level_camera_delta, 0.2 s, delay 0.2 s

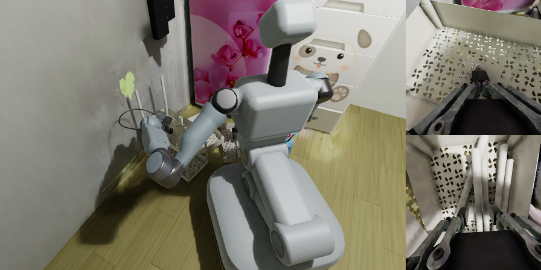R 255 1257 1113, 0 99 10, 100 0 1, 42. L -192 1009 949, 22 77 60, 93 1 -37, 0. Camera 1299, 0 74 67, 100 0 0

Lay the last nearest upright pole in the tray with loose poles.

R500482500500500500501 L499509493497499500500
